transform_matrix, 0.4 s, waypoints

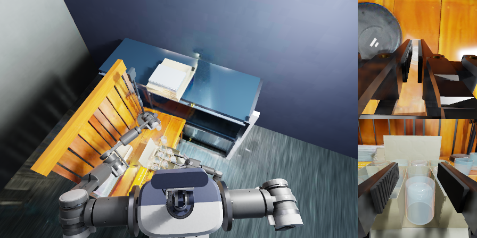R 392 17 82, 39 92 -5, 92 -39 0, 51. L 687 133 117, 38 -14 -91, -37 -93 -1, 8. Camera -85 8 1479, 50 -3 -86, -5 -100 0
right matrix: 0.022 0.919 0.394 0.392 0.046 -0.395 0.918 0.017 0.999 -0.002 -0.051 0.082; gripper: 0.051
left matrix: 0.847 -0.368 0.384 0.687 -0.340 -0.930 -0.142 0.133 0.409 -0.010 -0.912 0.117; gripper: 0.008

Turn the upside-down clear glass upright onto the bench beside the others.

right matrix: 0.023 0.919 0.394 0.396 0.045 -0.395 0.918 0.020 0.999 -0.003 -0.051 0.080; gripper: 0.053
left matrix: 0.847 -0.369 0.384 0.687 -0.340 -0.930 -0.142 0.134 0.409 -0.010 -0.912 0.117
